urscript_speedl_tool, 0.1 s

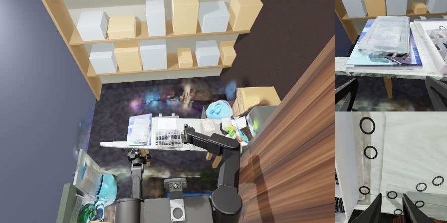R 111 1314 589, 0 100 0, 99 0 14, 29. L -234 1275 509, -5 39 92, 100 1 5, 99. Camera 1335, -2 83 55, 100 3 0

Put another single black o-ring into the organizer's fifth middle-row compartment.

speedl(in_tool([0.000, 0.000, 0.000, 0.00, 0.00, 0.00]), a=5) # right
rq_move(176) # right
speedl(in_tool([0.000, 0.000, 0.000, 0.00, 0.00, 0.00]), a=5) # left
rq_move(3) # left
